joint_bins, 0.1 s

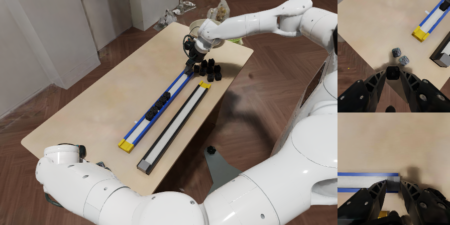R joints -17 -44 -4 -68 110 44 -26, 571 -283 40, 37 3 -93, 7 -100 0, 33. L joints 19 -29 -3 -58 -35 31 -56, 499 427 84, 22 -22 -95, -70 -71 0, 31. Camera 117 498 799, 37 -50 -78, -80 -60 0

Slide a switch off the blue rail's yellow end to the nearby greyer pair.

128 128 128 128 128 128 128 56 131 127 128 133 126 125 130 0
